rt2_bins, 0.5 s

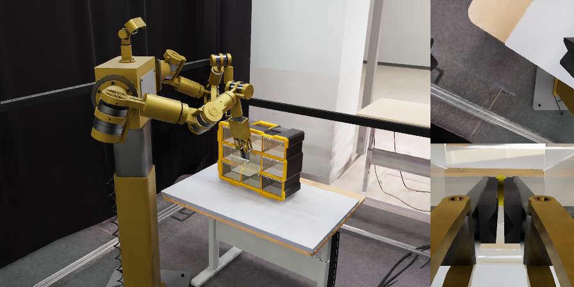R 468 50 177, 18 24 -95, 81 -58 0, 4. L 359 482 197, 4 -2 -100, 3 -100 2, 91. Camera 518 -1773 921, -10 93 -34, 99 11 0

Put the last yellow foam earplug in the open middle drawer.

0 128 129 124 128 128 129 195 128 128 128 128 128 128 0
